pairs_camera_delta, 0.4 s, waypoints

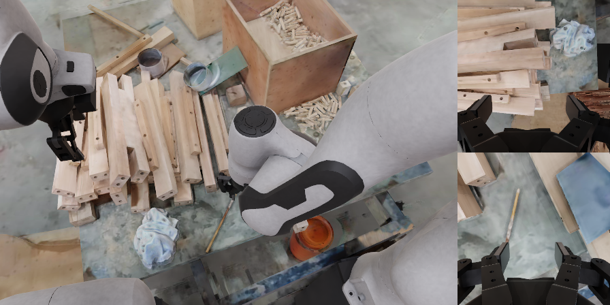R 43 109 852, 0 49 87, 98 16 -9, 52. L -292 -30 671, 0 47 88, 18 87 -46, 85. Camera 882, -1 -49 -87

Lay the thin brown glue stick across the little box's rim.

R: position x=-53 y=+22 z=+1 rotation rx=-0.2 ry=+7.5 rz=+12.7 grip=-24
